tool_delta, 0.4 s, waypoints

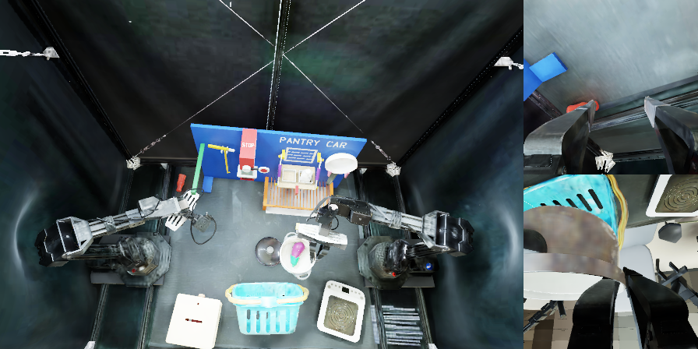R 212 991 191, -15 82 -55, 97 0 -26, 2. L -239 1120 398, 0 97 25, -52 22 -83, 48. Camera 1244, 4 89 45, 100 -5 0

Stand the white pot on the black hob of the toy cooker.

R494641568478500471498 L451476539507489554501
